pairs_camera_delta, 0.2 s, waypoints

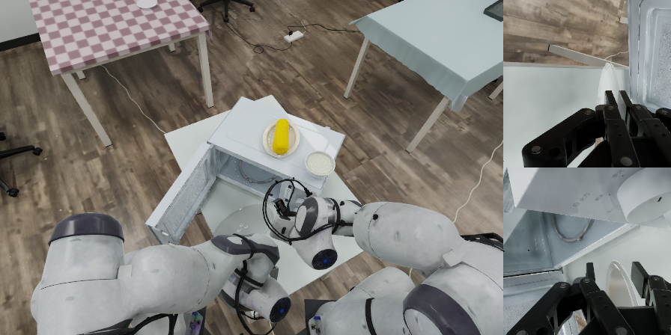R 93 142 1070, -26 -27 93, 43 83 36, 43. L -85 287 1025, -45 -16 88, -48 -79 -39, 9. Camera 1129, 2 -56 -83

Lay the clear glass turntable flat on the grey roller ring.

R: position x=-1 y=+11 z=+5 rotation rx=+1.8 ry=-0.3 rz=-2.7 grip=+1 | L: grip=-9
